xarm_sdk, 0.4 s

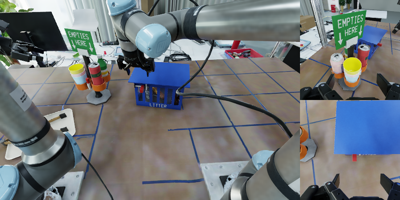R 415 -2 285, 33 -8 -94, -23 -97 0, 84. L 534 434 337, 32 -80 -51, -92 -39 2, 84. Camera -144 -25 651, 73 -3 -68, -6 -100 -2
right.set_servo_cartesian([415.1, -2.0, 285.4, 179.9, -20.0, -13.3])
right.set_gripper_position(847)
left.set_servo_cartesian([534.3, 434.3, 337.2, 177.9, -59.3, -65.5])
left.set_gripper_position(849)

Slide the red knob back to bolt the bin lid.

finish()
